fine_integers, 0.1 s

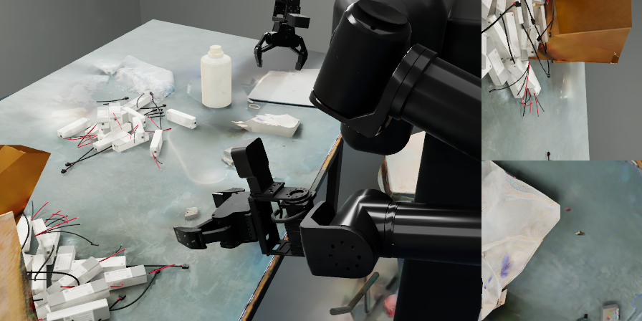R 352 -541 161, 1 28 -96, 81 56 17, 107. L 255 230 199, 95 -15 -28, -15 -99 -1, 107. Camera -115 939 753, 32 -81 -49, -93 -37 0
35226,-54064,16125,-13624,-26691,-3852,10740,25503,23030,19883,24426,-2003,18286,10740

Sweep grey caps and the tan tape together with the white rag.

35402,-54704,15842,-13438,-26832,-3486,10740,25503,23030,19884,24426,-2003,18286,10740
